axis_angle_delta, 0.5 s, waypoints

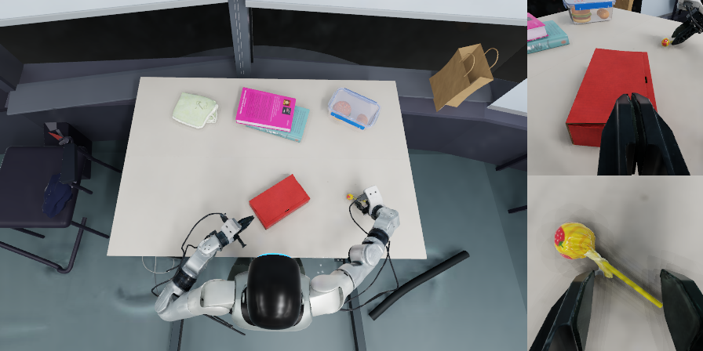R 338 -362 15, 59 25 -77, 37 -93 -1, 43. L 232 66 135, 61 -77 -19, -78 -62 1, 0. Camera 57 32 1079, 33 -1 -94, 2 -100 1

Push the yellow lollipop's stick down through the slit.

right position: 0.0 0.0 -0.2; rotation: 0.20 0.50 -0.84 0.2; gripper: 3.7
left rotation: -0.93 -0.36 0.05 0.1
